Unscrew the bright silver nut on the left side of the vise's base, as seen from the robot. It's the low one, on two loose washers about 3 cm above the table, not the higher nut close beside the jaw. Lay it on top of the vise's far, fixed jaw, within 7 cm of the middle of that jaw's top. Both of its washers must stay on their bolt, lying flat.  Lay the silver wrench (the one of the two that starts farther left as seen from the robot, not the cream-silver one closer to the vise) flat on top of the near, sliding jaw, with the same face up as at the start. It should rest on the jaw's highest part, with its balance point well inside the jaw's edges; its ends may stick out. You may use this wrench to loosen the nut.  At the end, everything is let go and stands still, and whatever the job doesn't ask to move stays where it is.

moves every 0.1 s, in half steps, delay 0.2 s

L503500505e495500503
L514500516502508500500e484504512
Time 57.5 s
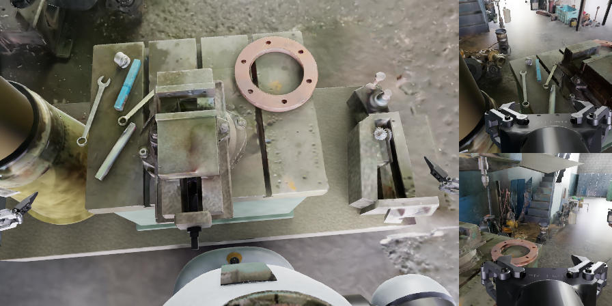C573 R613675311457527586589497545103e596689180 L387677290527558576595498468102e399642150

L534502533504516501500e468506528
L547504549506524503500e451508543
L562504562507530505500e439508558
L577502570507538505500e431506573
L590504572509544507500e424500588
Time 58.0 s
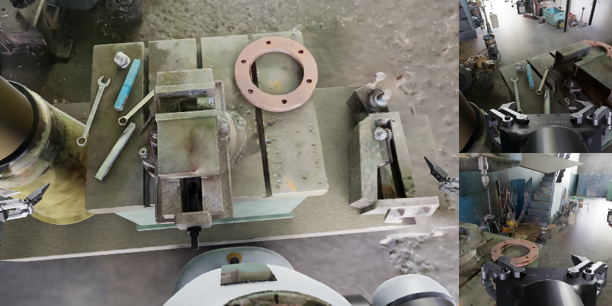C573 R613675311457527586589497545103e596689180 L395677298536557574590500456102e392643157

L601506571508548511500e422492602
L610508565508550513500e425484614
L615508557508554517500e429472625
L613516545507556521500e438458634
L606520536506558525500e449442640
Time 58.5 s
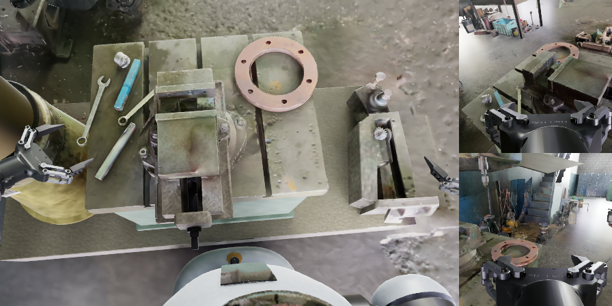C573 R613675311457527586589497545103e596689180 L417678314556556561568511427102e375642178

L594528524506558531500e461428642
L577530515505558535500e477414640
L558534506503556537500e492404634
L536538503502554541500e510394627
L504536501501550545500e524384611
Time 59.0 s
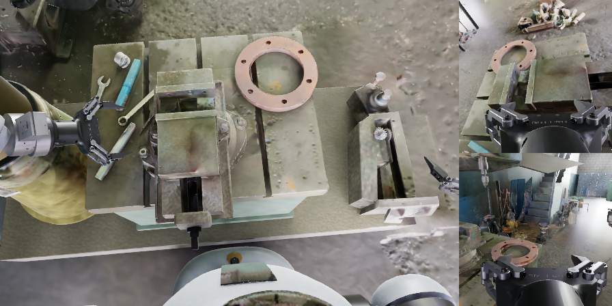C573 R613675311457527586589497545103e596689180 L444685322565571528512527405102e364623216

L484530500501546547500e538384599
L463522503501542547500e548384584
L449512505499538546500e559388569
L434504508499532546500e563396556
L430494512500526542500e565406542
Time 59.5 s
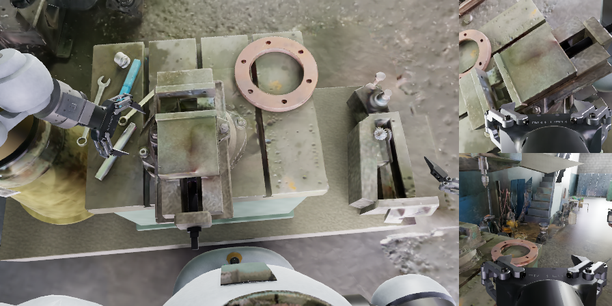C573 R613675311457527586589497545103e596689180 L443692322539592506461522411102e372595242

L430484512498522538500e562418529
L431480512499518534500e556432520
L442478512500512526500e547446513
L456482508499508520500e535460507
L473488506500506512500e521476505
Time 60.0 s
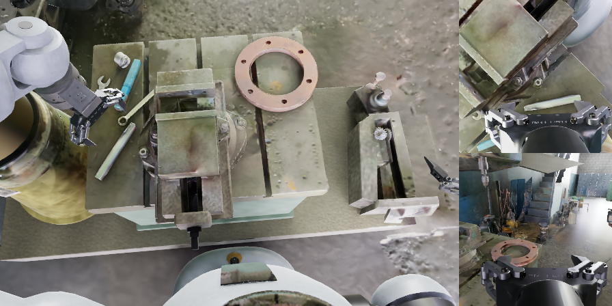C573 R613675311457527586589497545103e596689180 L427690324507600500438504422102e386575251

L490494502e510490501
L496498501
hold
hold
hold
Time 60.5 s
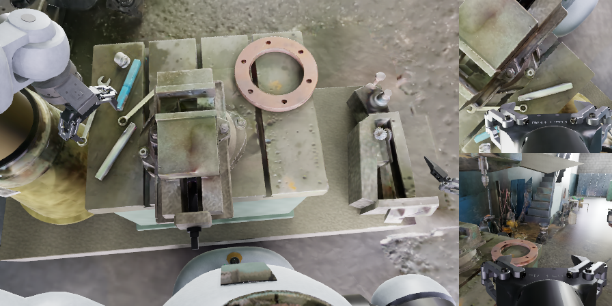C573 R613675311457527586589497545103e596689180 L423688325500600499435500424102e391570252

L502504500500508500460
L504510501500518500460
L512528500500538500460
L518542499500556500460
L525556494498576500470
L529564494498588500482
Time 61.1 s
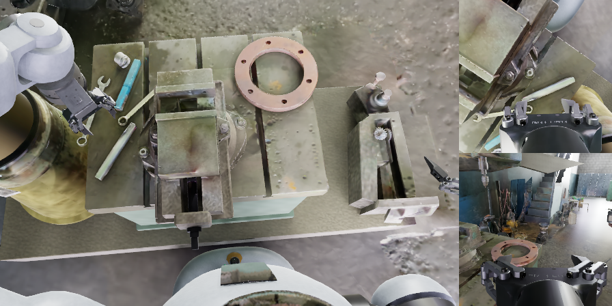C573 R613675311457527586589497545103e596689180 L423691326499600501421500439056e390571254

L534570491496592497494
L534568491496592497500
L531570493496592497500
L524570491496596501500
L516578488495600503500e537512552
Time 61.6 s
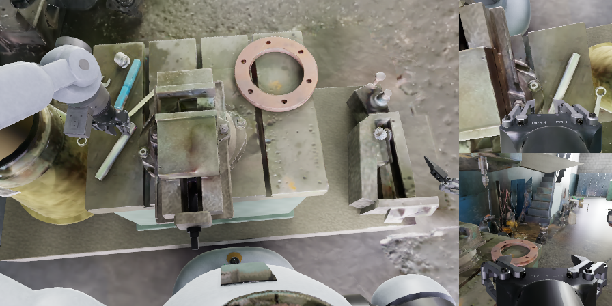C573 R613675311457527586589497545103e596689180 L430707327500600502401500514032e390578262

L516584488496604501500e526528554
L518582490496594499500
L514578490496582501500
L506568489496544499500e555510553
L503558496498514500500e552508544
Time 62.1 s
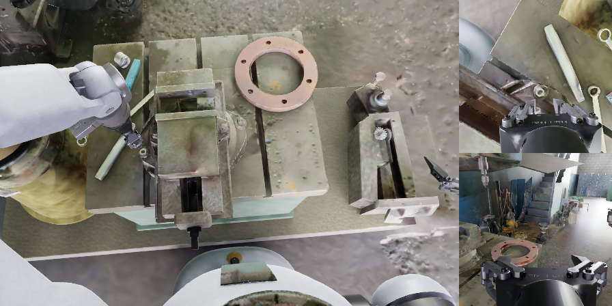C573 R613675311457527586589497545103e596689180 L435724327500600501443499582032e401579274

L494544499
L498532500
L500520502
L502518502e516504513
L502512502e517500511
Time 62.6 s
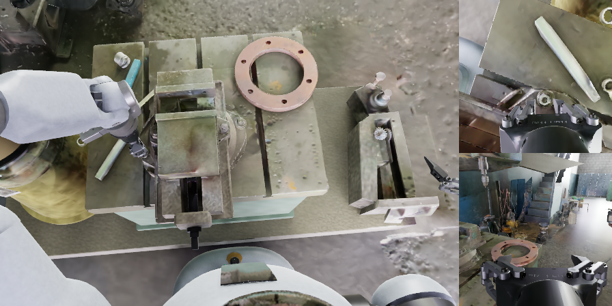C573 R613675311457527586589497545103e596689180 L435735326499600500454500589032e408583283

L498506502
hold
hold
hold
hold
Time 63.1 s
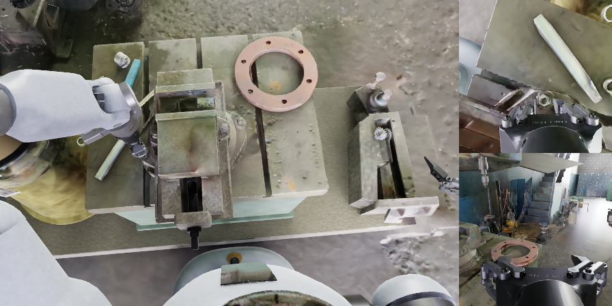C573 R613675311457527586589497545103e596689180 L435737326500600500454500589032e410583284

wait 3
L502502500
L500502500500500500468
L500502500500500500468
L500500500500500500478
L500500500500500500482
L500500500500500500482
L500500500500500500482
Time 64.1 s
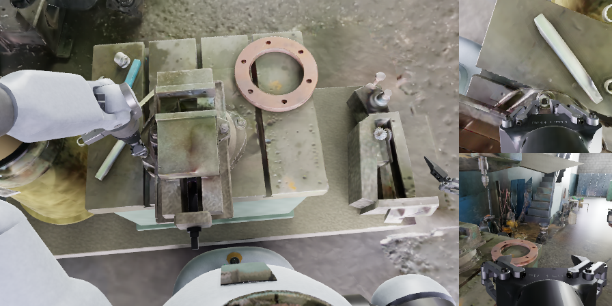C573 R613675311457527586589497545103e596689180 L435737326500600500454500589019e410583284

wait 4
L500500500500490500490
L500500500500480500490
L500500500502470500490
L502500500502462500490e506496501
L500500500500458498490e516492504
L500498500500460500490
L500498500500452500490
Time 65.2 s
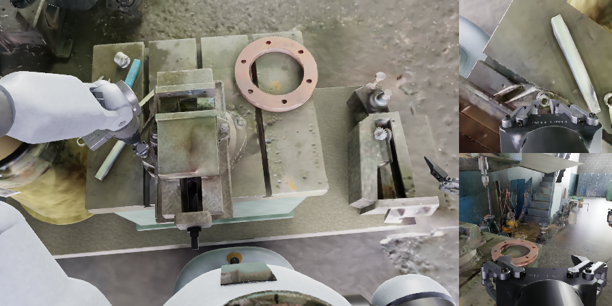C573 R613675311457527586589497545103e596689180 L435737326499600500433499574020e409584284

L500500500500500500490
L500500500500500500490
L500500498500482500490
L500500500500490500490
hold
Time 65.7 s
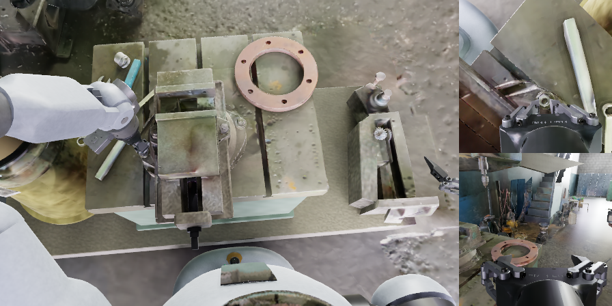C573 R613675311457527586589497545103e596689180 L435737326499600500425499566019e408584284

Le512494504
Le512494504
hold
hold
hold
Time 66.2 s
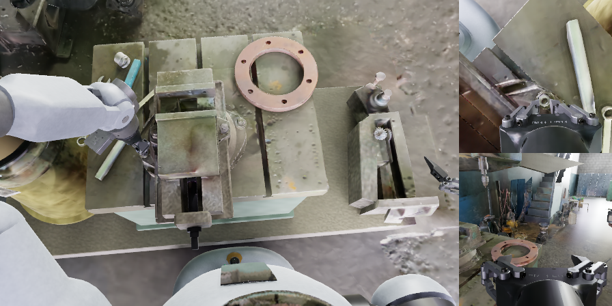C573 R613675311457527586589497545103e596689180 L435737326499600500422499562019e409584284

L500498500500490500490
L500498500500480500490
L500498500500468500490
L500496500500462500490e523486505
L500496500500460500490e531484509
L500496500500460500490
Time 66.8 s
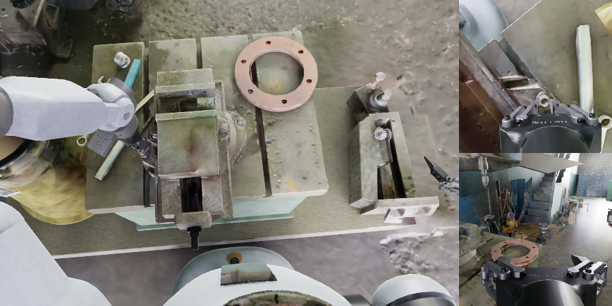C573 R613675311457527586589497545103e596689180 L435737326500600500414500550019e409584284

L502496500500460500490
L502494500500460500490
L502494500500460502490
L502494500500460502490
L502494500500460500490
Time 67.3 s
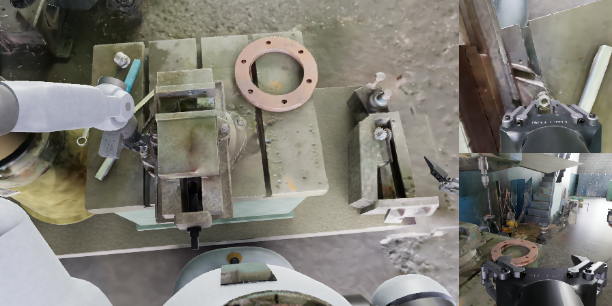C573 R613675311457527586589497545103e596689180 L435737326500600500401500514019e412582285

L502494500500460500490
L502496500500460500490
L502496500500460500490
L502496500500460500490
L502496500500460500490
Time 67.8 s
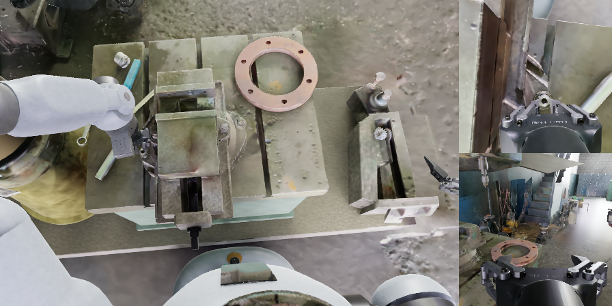C573 R613675311457527586589497545103e596689180 L435737326499600500404500472019e412582285

L502496500498460500490
L502496500498460500490
L502498500500460500490
L502500500500460500490
L502500498500458500490
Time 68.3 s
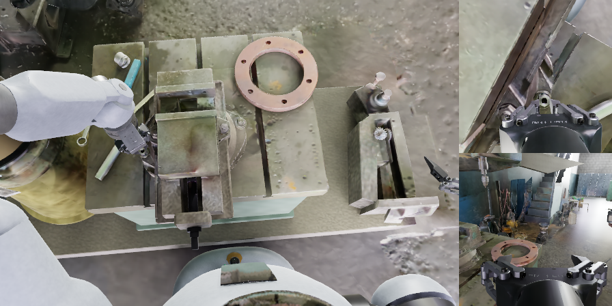C573 R613675311457527586589497545103e596689180 L435736326500600499419499442019e411583285

L502500500500458500490
L502500500500460500490
L502500500500460500490
L502500500500458500490
L502500500500458500490
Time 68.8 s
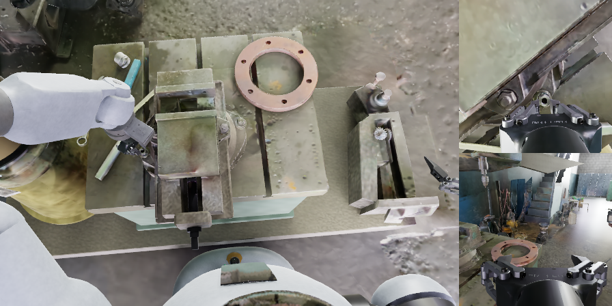C573 R613675311457527586589497545103e596689180 L435736326499600500450499414019e408584284

L502500500500460498490
L502500500500460498490
L502500500500458500490
L502500500500458500490
L502500500500460500490
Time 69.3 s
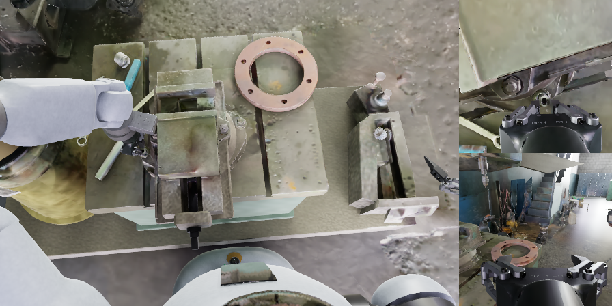C573 R613675311457527586589497545103e596689180 L435736326500600499482499402019e405586283

L502500500500460500490
L502500500500458500490e506496503
L502500500500458500490e516488504
L502490500500460500490
L502484500500460500490
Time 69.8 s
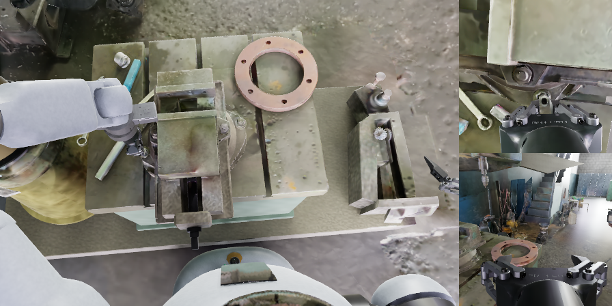C573 R613675311457527586589497545103e596689180 L435736326500600499525499403019e402588282

L502480500500472500490e519472497
L504478503502484500490e536460501
L497484504502494502490
L496496497
L500500498
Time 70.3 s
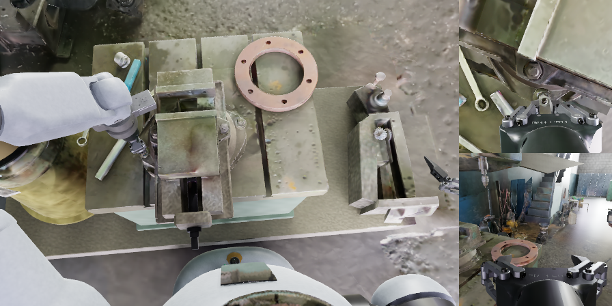C573 R613675311457527586589497545103e596689180 L436732326500600500549500413019e405584282

hold
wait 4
L502490502
L502480502
L503456507500504500490e540450492
L505440507500508500490e554434488
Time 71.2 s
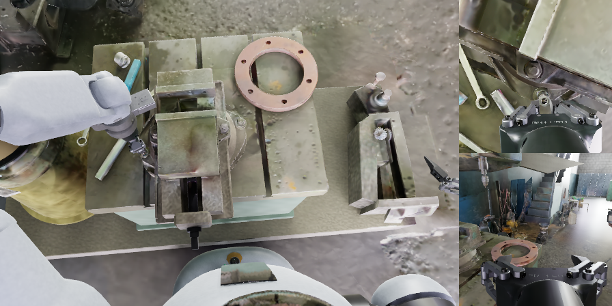C573 R613675311457527586589497545103e596689180 L435731326500600499549499413019e406583281

L504412515502510502490
L504400511500508500490
L513390524502510500490e556424460
L515390533502512500490e570430464
L530406559502514502490
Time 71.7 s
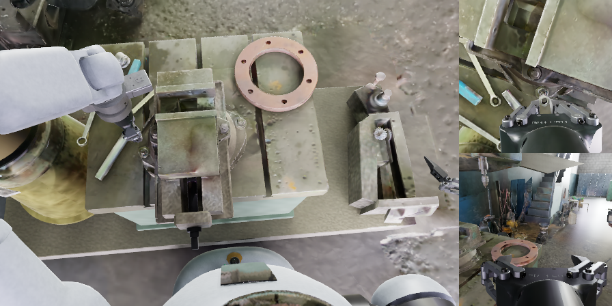C573 R613675311457527586589497545103e596689180 L437714328501600499544499410019e414569276

L541426579502512502490
L563460596502512500490
L565484605504510501490
L567500605502510500490
L567500607502510500490
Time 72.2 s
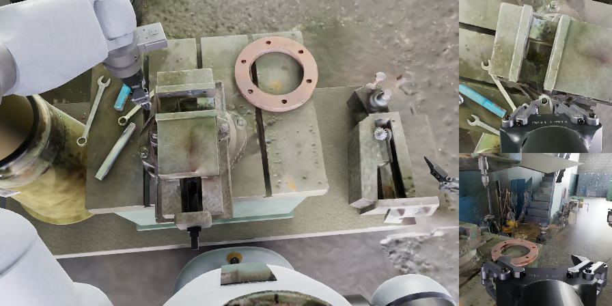C573 R613675311457527586589497545103e596689180 L447693341500600499534499406019e430560275

L560506600502508498490e532566559
L554510589504506499490e520568554
L534526560
L523540536502502500490
L506540515
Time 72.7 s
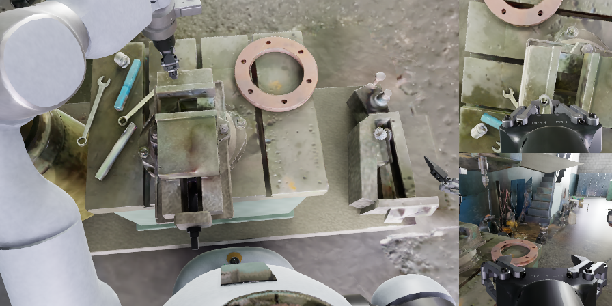C573 R613675311457527586589497545103e596689180 L463695365500600499526499403019e441575291

L503530507e484528514
L499520504e476520509
L502520500
L500512502
L498506502
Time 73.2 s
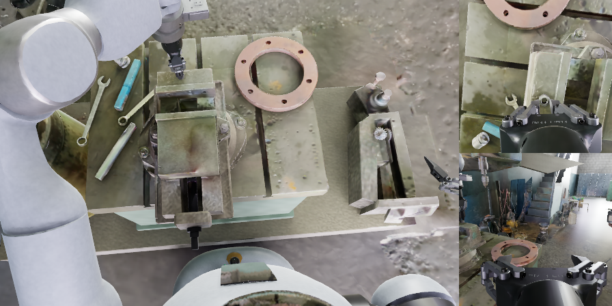C573 R613675311457527586589497545103e596689180 L465703368500600499525500403019e441582295

L500502502
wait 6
L500500500500500500514
L500500500500500500514
L500500500500500500512
hold
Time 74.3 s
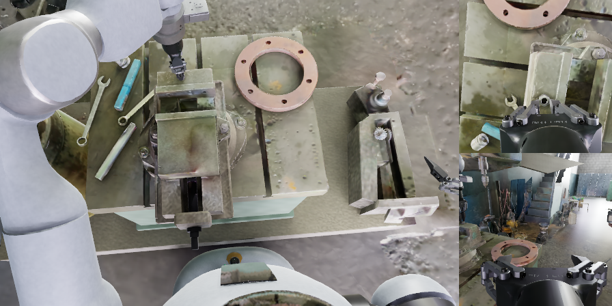C573 R613675311457527586589497545103e596689180 L465704368500600500525500403023e440583295

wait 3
L500490500
L500478500
L490452501500496498500
L482432499500492498500
L439454499503472492500
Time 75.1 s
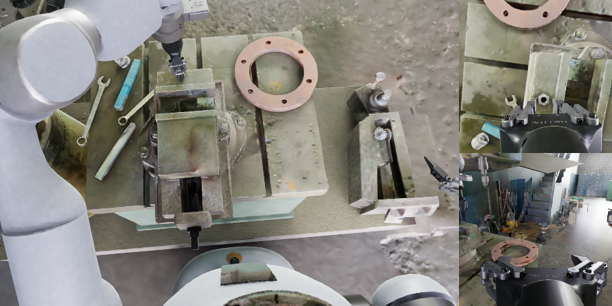C573 R613675311457527586589497545103e596689180 L465702368500600499525499403031e440583295

L406486496506454489500
L372514487506444487500
L381518486506444487500
L383532487508446487500e421500462
L384544489510448489500e436502466
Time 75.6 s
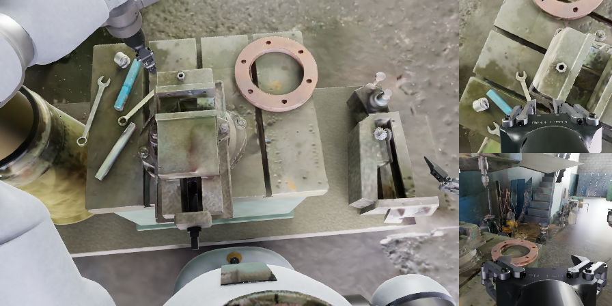C573 R613675311457527586589497545103e596689180 L444695369508599506557500418031e422578287

L387560485507454493494
L395570487505456495494
L409584489503462496495e473534504
L413592487503466496500e492534515
L412594493504468501500
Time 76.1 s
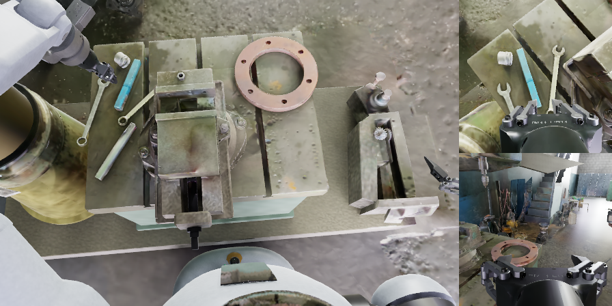C573 R613675311457527586589497545103e596689180 L416709367511598518587500450026e405583280

L412592493504468501500
L430578494502474498500
L442564497502478498500e499538518
L463540503504486499500e513520518
L472526500502494502500
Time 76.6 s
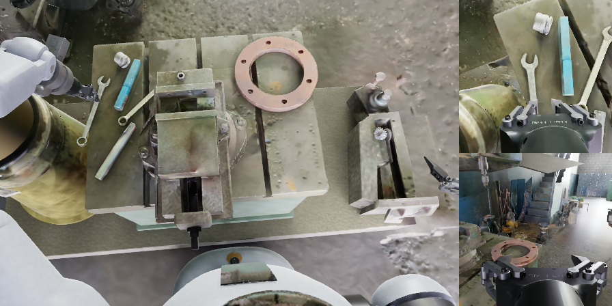C573 R613675311457527586589497545103e596689180 L397730365507597523597499475025e400594283

L488510500
hold
hold
hold
hold
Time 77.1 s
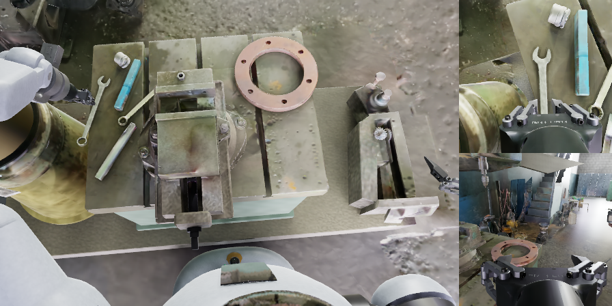C573 R613675311457527586589497545103e596689180 L392735365506597525598499479025e401597285

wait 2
L500506500
L500512500
L501526496
L503536496
L505532497e515518518
L502524498e520512517
L500516500
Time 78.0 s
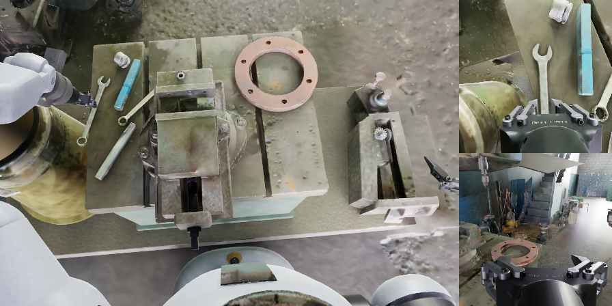C573 R613675311457527586589497545103e596689180 L392740365506597525598499480025e402600287

L496516497
L500510498500502500475
L502504500500502500475
L502502498500500500484
L502502498498500500486
